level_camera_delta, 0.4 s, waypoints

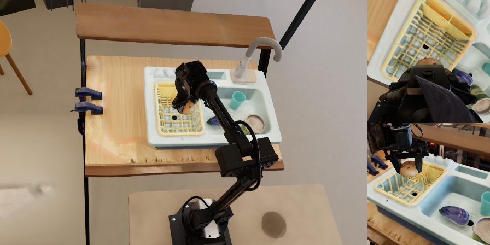R 159 770 516, 9 99 6, 77 -10 63, 40. Camera 881, 17 85 51, 98 -19 0

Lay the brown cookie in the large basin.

R652478539498522501488
